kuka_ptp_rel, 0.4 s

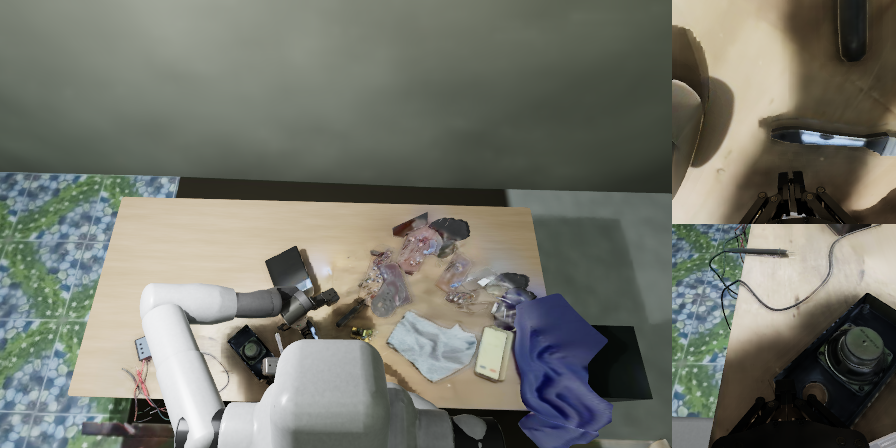R joints -1 8 -58 -82 -16 12 36, 140 216 32, -8 83 -55, 100 9 0, 0. L joints -72 33 116 -102 -111 49 39, 285 114 35, 0 -1 -100, -78 -63 0, 4. Camera 25 1 1352, 43 1 -91, 3 -100 0

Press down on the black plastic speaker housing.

R: PTP_REL {A1 0.24, A2 -0.45, A3 -0.09, A4 1.68, A5 0.09, A6 -1.27, A7 -0.42}
L: GRIP(3.7)
